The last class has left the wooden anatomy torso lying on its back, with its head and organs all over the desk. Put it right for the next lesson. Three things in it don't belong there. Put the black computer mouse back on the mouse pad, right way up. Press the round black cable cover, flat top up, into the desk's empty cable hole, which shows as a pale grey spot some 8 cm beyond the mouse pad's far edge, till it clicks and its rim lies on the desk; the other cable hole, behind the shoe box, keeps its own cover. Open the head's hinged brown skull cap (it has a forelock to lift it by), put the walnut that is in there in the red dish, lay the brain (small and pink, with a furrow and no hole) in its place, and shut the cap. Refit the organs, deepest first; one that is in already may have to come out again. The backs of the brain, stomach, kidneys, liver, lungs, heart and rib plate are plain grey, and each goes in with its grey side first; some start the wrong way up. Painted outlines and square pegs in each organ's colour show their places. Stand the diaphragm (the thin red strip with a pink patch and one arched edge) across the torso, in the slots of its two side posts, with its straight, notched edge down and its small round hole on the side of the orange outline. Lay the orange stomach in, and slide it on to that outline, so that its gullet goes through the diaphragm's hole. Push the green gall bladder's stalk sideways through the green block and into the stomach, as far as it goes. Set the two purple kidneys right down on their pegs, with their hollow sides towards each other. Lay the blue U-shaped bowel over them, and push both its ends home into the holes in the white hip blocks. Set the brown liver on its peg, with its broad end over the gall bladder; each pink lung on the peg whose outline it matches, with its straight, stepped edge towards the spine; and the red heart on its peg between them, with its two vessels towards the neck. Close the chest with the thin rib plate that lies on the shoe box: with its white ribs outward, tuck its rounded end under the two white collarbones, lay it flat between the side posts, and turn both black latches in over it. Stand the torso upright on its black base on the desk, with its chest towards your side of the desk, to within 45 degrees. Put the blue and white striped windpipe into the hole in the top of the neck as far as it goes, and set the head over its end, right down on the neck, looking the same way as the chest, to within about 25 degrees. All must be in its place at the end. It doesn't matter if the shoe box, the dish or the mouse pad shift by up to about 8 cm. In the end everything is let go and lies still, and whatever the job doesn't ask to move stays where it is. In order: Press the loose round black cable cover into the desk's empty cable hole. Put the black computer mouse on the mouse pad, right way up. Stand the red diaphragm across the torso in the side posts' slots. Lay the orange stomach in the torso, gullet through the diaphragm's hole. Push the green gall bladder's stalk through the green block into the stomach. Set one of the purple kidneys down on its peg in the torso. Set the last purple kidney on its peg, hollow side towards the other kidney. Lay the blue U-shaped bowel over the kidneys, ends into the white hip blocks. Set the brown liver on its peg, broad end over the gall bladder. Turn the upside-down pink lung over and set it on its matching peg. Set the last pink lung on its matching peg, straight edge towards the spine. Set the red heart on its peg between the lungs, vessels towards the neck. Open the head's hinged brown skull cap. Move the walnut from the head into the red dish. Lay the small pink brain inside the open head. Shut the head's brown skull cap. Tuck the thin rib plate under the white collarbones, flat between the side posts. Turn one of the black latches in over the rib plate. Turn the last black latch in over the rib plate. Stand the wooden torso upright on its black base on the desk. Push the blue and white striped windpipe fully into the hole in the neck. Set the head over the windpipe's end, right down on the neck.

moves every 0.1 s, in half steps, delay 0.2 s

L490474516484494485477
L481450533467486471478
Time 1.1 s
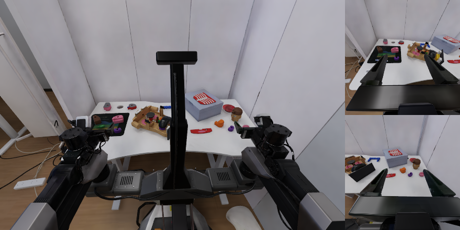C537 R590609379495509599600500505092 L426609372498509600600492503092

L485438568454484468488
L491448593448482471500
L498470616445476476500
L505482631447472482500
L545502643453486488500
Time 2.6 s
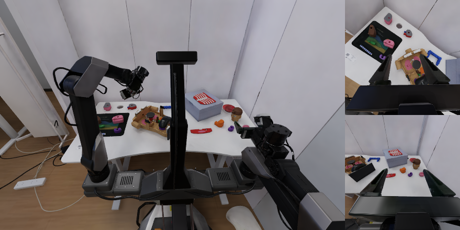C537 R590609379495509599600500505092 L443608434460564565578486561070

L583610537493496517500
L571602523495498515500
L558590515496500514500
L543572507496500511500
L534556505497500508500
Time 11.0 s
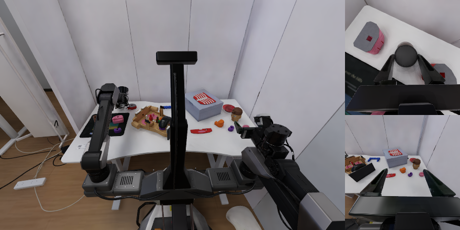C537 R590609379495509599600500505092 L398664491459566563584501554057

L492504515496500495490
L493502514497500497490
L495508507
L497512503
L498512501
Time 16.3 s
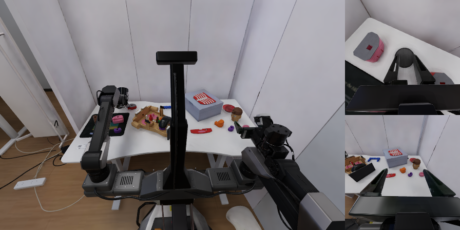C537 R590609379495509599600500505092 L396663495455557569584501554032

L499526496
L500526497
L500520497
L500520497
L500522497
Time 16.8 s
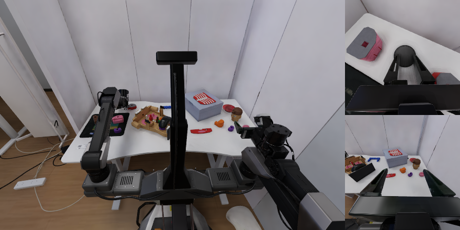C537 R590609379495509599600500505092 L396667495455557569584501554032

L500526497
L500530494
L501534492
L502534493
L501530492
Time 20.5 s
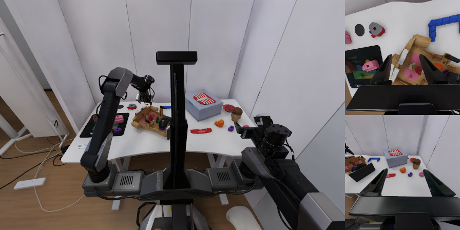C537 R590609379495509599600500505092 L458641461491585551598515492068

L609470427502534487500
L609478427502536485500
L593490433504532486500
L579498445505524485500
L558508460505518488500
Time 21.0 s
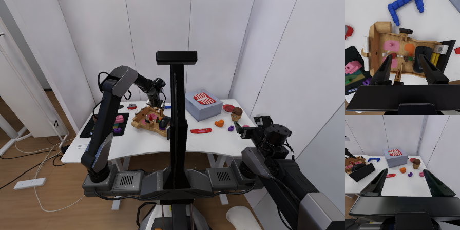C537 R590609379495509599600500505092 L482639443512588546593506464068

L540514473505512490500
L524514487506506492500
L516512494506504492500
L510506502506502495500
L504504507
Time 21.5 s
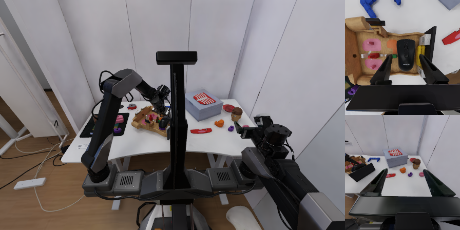C537 R590609379495509599600500505092 L492645434523587544589500454068

L505498509
L505496509
L505490509
L505486509
L505484509505500496500
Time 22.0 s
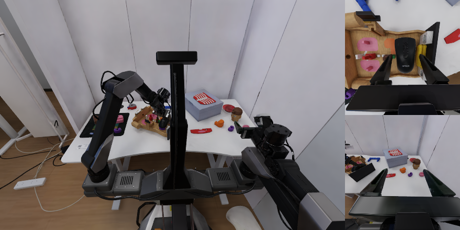C537 R590609379495509599600500505092 L492649433524587544588500453068

L506484510505500496500
L506482510505500496500
L504486507
L504488507
L501492504
L501496504
hold
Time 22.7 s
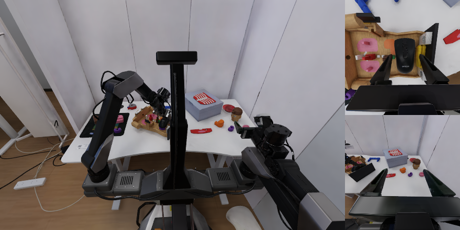C537 R590609379495509599600500505092 L493648434524586544588499453068

hold
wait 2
L500504503509496495500
L502510506515492490500
L497524497508494493500
L495532491
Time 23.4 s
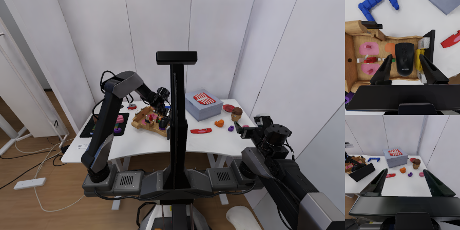C537 R590609379495509599600500505092 L494647436527583550589498454068

L498528494
L496528493
L496522495
L496518495
L496512495
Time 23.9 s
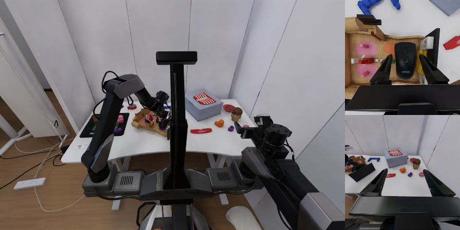C537 R590609379495509599600500505092 L494651436528580552590497456068

L498508494
L498506494497500503476
L496506495497500503476
L497506497498500501487
L497506497498500501489
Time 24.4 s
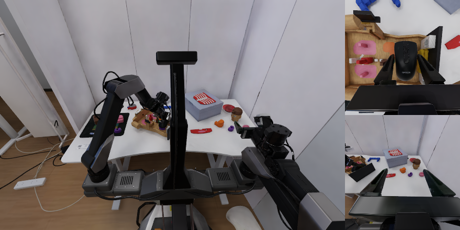C537 R590609379495509599600500505092 L494652436528581552590498456057

L499504498498500501489
L499504498500500500489
hold
L499504498
L499504498
hold
L502478499498498501490
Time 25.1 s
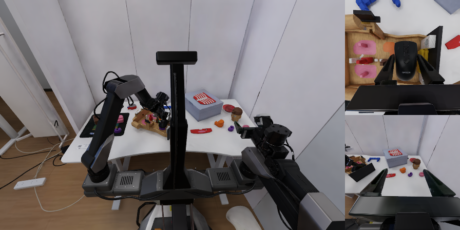C537 R590609379495509599600500505092 L494652436528581552590498456056

L502452499
L489424512494492505490
L484402530491484508490
L452398545489466509490
L416414544483452514490
L390438538483446517490
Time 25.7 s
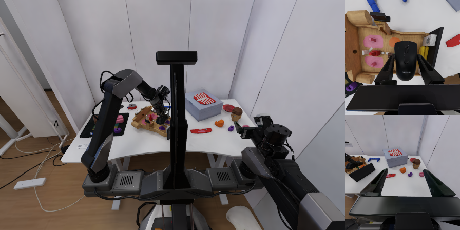C537 R590609379495509599600500505092 L489644436516588544593501464056

L384454537485444516490
L380472533489440515490
L377480535493438514490
L377488533496440511490
L376494534501438510490
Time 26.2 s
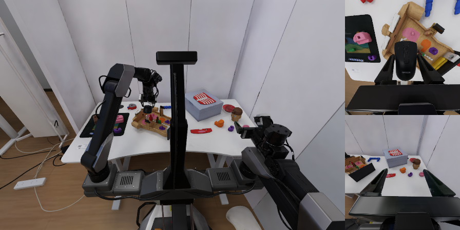C537 R590609379495509599600500505092 L462632442484594530599513511056

L374502532504438510490
L373508534507440508490
L374518532511440506490
L373524531512440508490
L375530530514444507490
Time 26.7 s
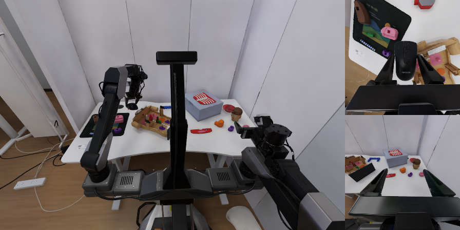C537 R590609379495509599600500505092 L432633449465592516578520560056

L376538531517448504490
L376544525517450504490
L375546521518452506490
L388548518518458506490
L403546513515464505490
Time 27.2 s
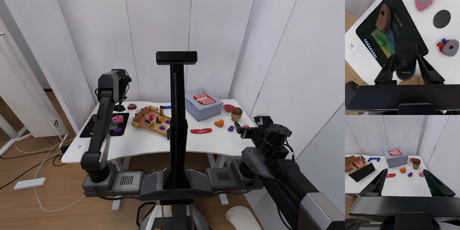C537 R590609379495509599600500505092 L404643455455589508542513590056

L427536511513476502490
L444530512513482502490
L464522510511488504490
L478518511510494502490
L489510509507496502490
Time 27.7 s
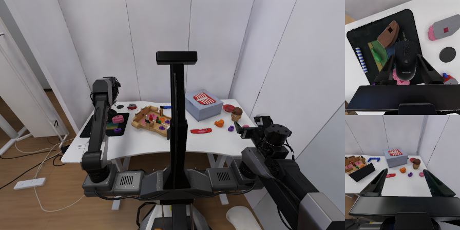C537 R590609379495509599600500505092 L385654457451587506519504598056

L495504507
L500500506
L500500506
L500494506
L500488506
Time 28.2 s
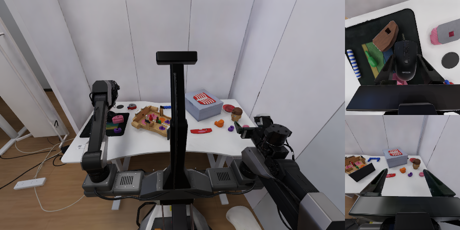C537 R590609379495509599600500505092 L383659458451587506517502599056

L500486506
L500486506
L499484508
L499484508
L500488506
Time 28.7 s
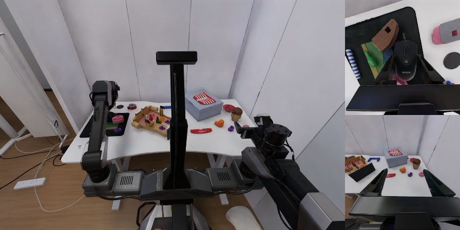C537 R590609379495509599600500505092 L383660458451587506517503599056

L501490504
L501494502
hold
hold
hold
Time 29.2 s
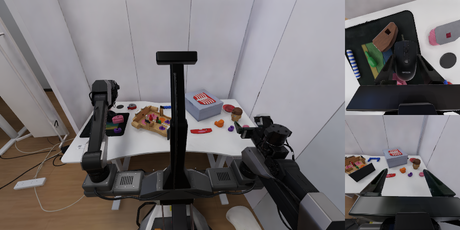C537 R590609379495509599600500505092 L383658459450586508516501599056

hold
L498512501501504502490
L497524503501506502490
L497526497
L499522498
L500516500
L500514500
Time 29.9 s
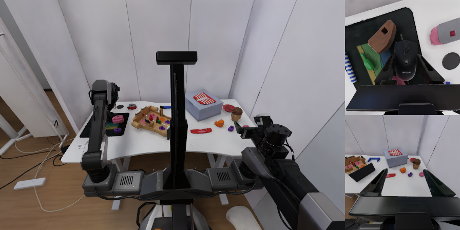C537 R590609379495509599600500505092 L382662459450586510518500598056

L499516498
L499516498
L499510498
L499510498
L499510498
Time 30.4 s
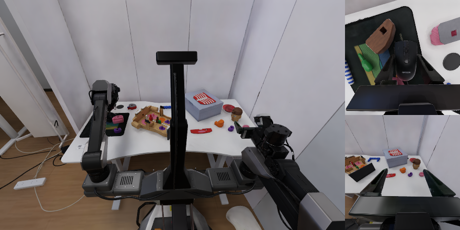C537 R590609379495509599600500505092 L382663460449586510518499598056

L499510498
L499510498
L499510498
L499510498
L499508498
R487494509488490486464 L499508498498500501514
R475488520475480474464 L499508498498500501512
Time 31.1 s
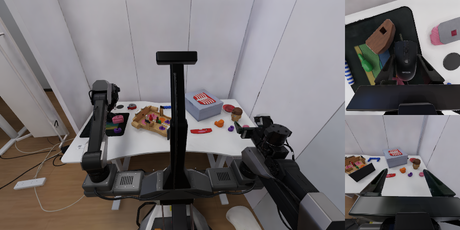C537 R590609379495509599600500505092 L382663460449586510519499598056

R469484532467472468477 L500484494497500500508
R466486537465470466494 L500450494
R459492544465462466500 L504428502
R470496550467468468500 L507418508503502500500
R459506557466460474500 L533416511500518500500
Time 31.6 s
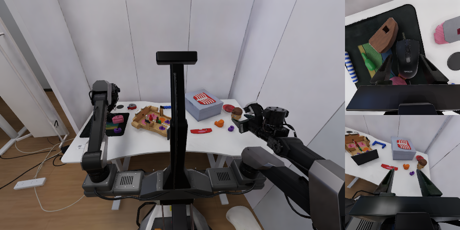C537 R583607385479533592593478529057 L383662458450586507519503598067

R453510559468456475500 L559418513496532501500
R457524564468458475500 L595426518493546501500
R453528565470454478500 L614432528494554502500
R450542567470452484500 L626440529497558503500
R450552570471452485500 L627446527498560504500
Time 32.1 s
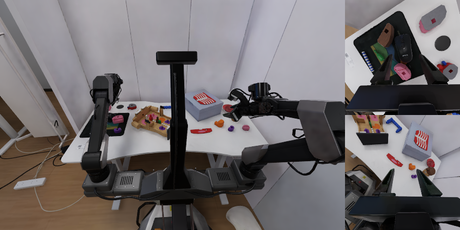C537 R573609399462562569569469566056 L393646460451586513541510591067

R449570566471450488500 L629452520498562504500
R446578563472448492500 L631454513498562504500
R448590556473452497500 L633458506498562507500
R450598552474454501500 L632458502498560507500
R453604538476458503500 L632462494499560508500
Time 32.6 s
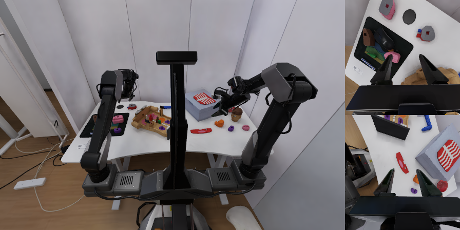C537 R560624415447578532528480594056 L421637465459586532581517557067

R457606530478462506500 L631464489502562509500
R465592517482468507500 L632464481502562509500
R472580511486476505500 L629460475502560509500
R478562506490484504500 L628462468504560510500
R483548504494488505500 L629466462504560510500
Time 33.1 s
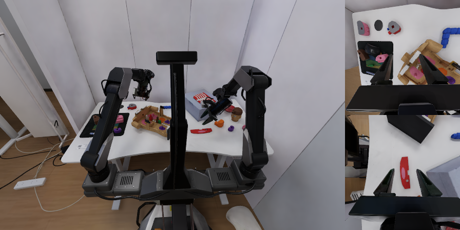C537 R550648423439579500495497600056 L450632464473583548596527508067

R489536502495490504500 L625466455506560510500
R493528504500494503500 L623466449508560509500
R496522501 L618466440508560512500
R497518497498498501500 L616464436509560511500
R500514494 L614464430512560511500
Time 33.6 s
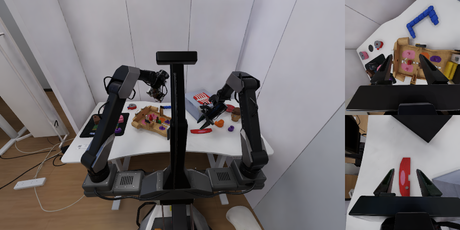C537 R547657424437577492487500599056 L479626455491580559583538460067

R502512499 L609464424512560511500
R501506502 L602464416513558512500
L600464413515558511500
L595466404516558510500
L589466401516558510500
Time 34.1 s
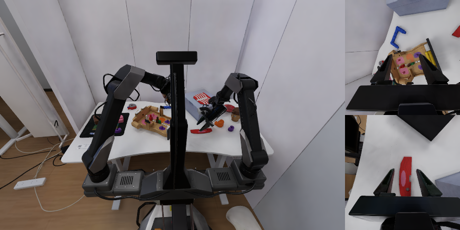C537 R547660423437577490486502599056 L504621439513575565548553430067

L581464398519558510500
L577464396521556509500
L564468397519552507500
L555470402518548506500
L540472421514536504500
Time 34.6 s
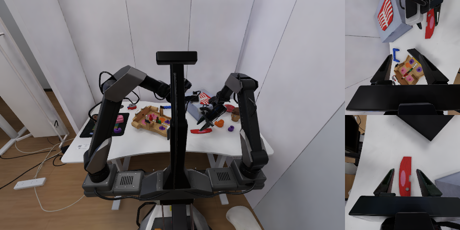C537 R547660423437577490486501599056 L523616417537568564504568426067

L530476434511528501500
L520480450510522499500
L516484460508518501500
L509486477504508499500
L504488486
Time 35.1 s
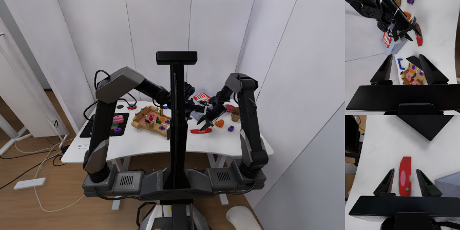C537 R547660423437577490486501599056 L531612402550563559482575436067

L500492494
L499492496
L499492496
L499492496
L502492496
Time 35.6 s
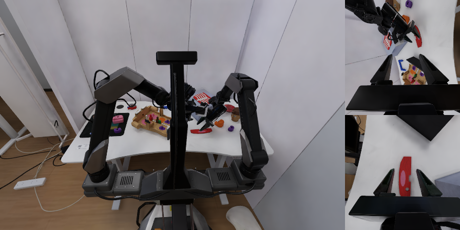C537 R547660423437577490486501599056 L532612401552562559480576438067

L500496497
hold
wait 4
R502518499500502500500
R503536500
R503540495
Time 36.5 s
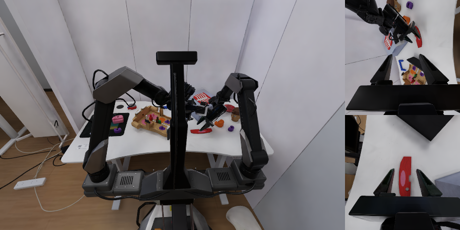C537 R547660424437577491486500599056 L532611400552562559481576438067

R502534493
R500524497
R500518497
R500514497
R502510496
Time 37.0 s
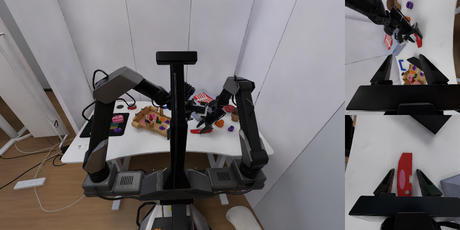C537 R547667424437577491487501599056 L532611400552562559481576438067

R500506497
R500504497
R500502497499502498471
R500502497499502498471
R502500496499500498484
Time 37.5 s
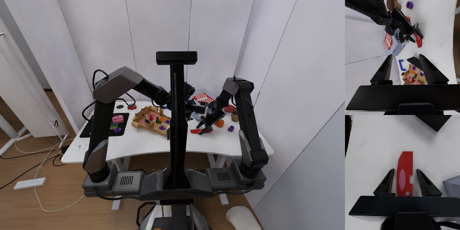C537 R547669424436577491487501599050 L532611400552562559481576438067

R500500497499500498489
R500500497500500500489
R500500497500500500489
hold
hold
hold
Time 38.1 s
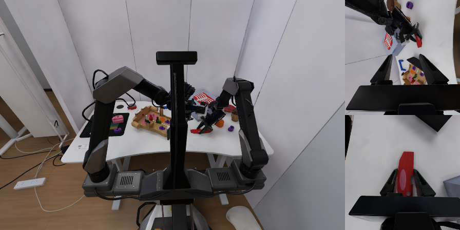C537 R547669423436577491487501599039 L532611400552562559481576438067

hold
R498476501 L505504509500502500461
R496450501 L512508516497502500461
R483428504493508504490 L507508515497502500475
R471420509486514505490 L501508513498500501494
R457410503474522507490 L498506507
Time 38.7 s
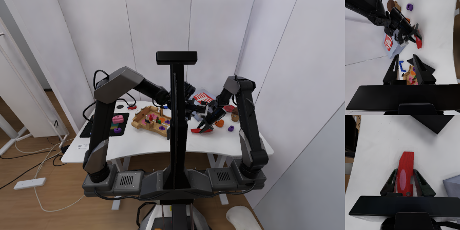C537 R547664422437577489489505599039 L533611401554561558481576437031

R446400496464528507490 L500504506
R444394490461528507490 L500502506
R444396485461528507490 L498502504
R450402480461526504490 L498502504
R455404476461522504490
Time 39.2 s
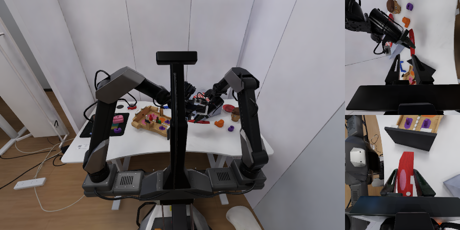C537 R537643420431570482513536592039 L533611402554562557481575437029

R466422479469516503490
R473438484477512501490
R480454486483510502490
R482462489487506503490
R492476494494502502490
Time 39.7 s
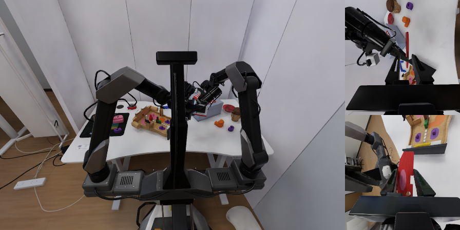C537 R528625415427563475528562573039 L533612402553562557480575437029

R494488500
R496494501
R496494501
R497494503
R498494501
R497496500
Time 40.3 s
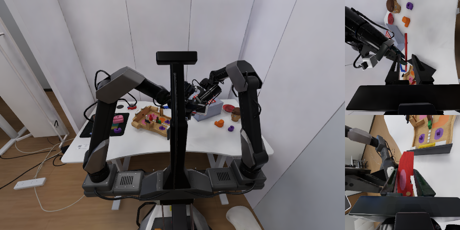C537 R527622413426562473529566570039 L533612402553562557480575437029

hold
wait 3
L506514510502498499500
L516528521
L518536524
L517536522
